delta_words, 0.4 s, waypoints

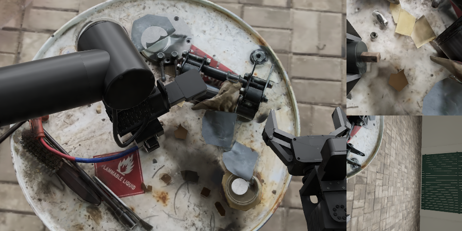R 225 774 233, -5 27 96, 100 2 5, 107. L -60 916 217, 0 100 0, 49 0 -87, 45. Camera 933, 0 96 27, 100 0 0

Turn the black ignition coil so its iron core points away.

L up 7 near 1 ccw 14 close 45
